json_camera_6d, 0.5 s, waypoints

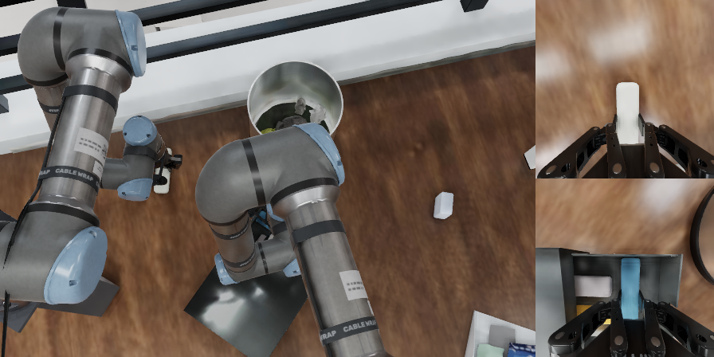R 35 142 1593, 0 27 96, 56 -79 23, 34. L -303 -29 1648, 0 27 96, -100 -3 1, 42. Camera 1597, 0 -27 -96
{"right": {"position": [0.035, 0.142, 1.593], "rotation": [-0.826, -0.543, 0.152, 0.564, -0.794, 0.226], "gripper": 0.034}, "left": {"position": [-0.303, -0.029, 1.648], "rotation": [-0.029, 0.962, -0.271, -1.000, -0.028, 0.010], "gripper": 0.042}}

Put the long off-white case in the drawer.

{"right": {"position": [0.034, 0.142, 1.591], "rotation": [-0.826, -0.543, 0.152, 0.564, -0.794, 0.226], "gripper": 0.044}, "left": {"position": [-0.302, -0.033, 1.631], "rotation": [-0.030, 0.961, -0.274, -1.000, -0.028, 0.010], "gripper": 0.002}}
